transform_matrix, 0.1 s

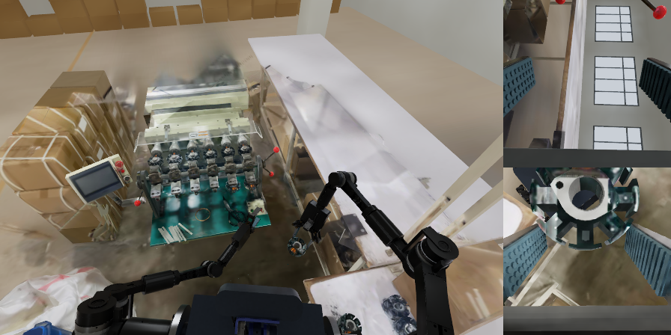R 446 -192 252, -32 26 -91, 63 78 0, 68. L 604 6 217, 87 -49 -2, 2 -1 100, 83. Camera -83 11 1297, 68 4 -73, 7 -100 1
right matrix: -0.707 0.629 -0.324 0.446 0.571 0.778 0.263 -0.192 0.418 0.001 -0.909 0.252; gripper: 0.068
left matrix: 0.487 0.021 0.873 0.604 0.873 -0.007 -0.487 0.006 -0.004 1.000 -0.022 0.217; gripper: 0.083

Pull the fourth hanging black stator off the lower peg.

right gripper: 0.027
left matrix: 0.262 0.007 0.965 0.690 0.965 -0.010 -0.262 0.106 0.008 1.000 -0.010 0.220; gripper: 0.084
